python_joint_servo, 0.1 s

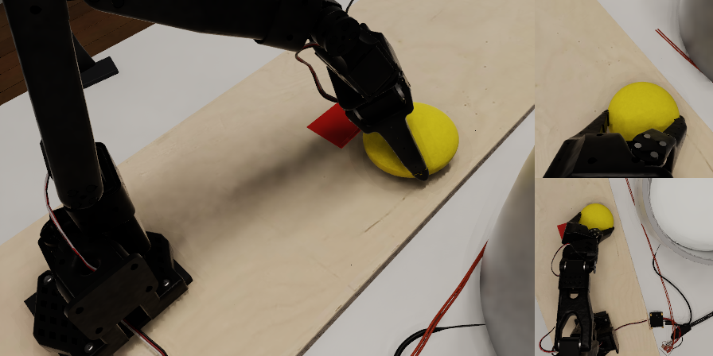R joints 106 14 20 23 -110, 270 -84 22, 53 -15 -84, -57 -79 -21, 66. Camera -3 -244 312, 39 53 -76, 71 -69 -11
arm.servo_j([1.854, 0.249, 0.343, 0.404, -1.921])
arm.gripper.move(0.066)

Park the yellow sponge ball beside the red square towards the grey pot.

arm.servo_j([1.883, 0.309, 0.338, 0.327, -1.914])
arm.gripper.move(0.055)
